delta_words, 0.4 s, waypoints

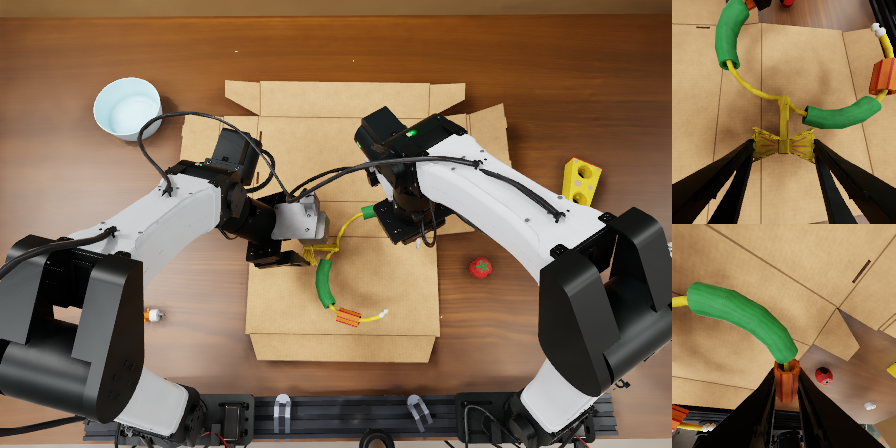R 124 707 216, 14 99 -6, 89 -10 45, 21. L -51 724 197, 60 79 -9, -7 -7 -100, 61. Camera 788, 0 95 30, 100 0 0

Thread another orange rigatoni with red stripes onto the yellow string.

R away 2 tipaway 0 close 7 L right 0 tipaway 0 close 11
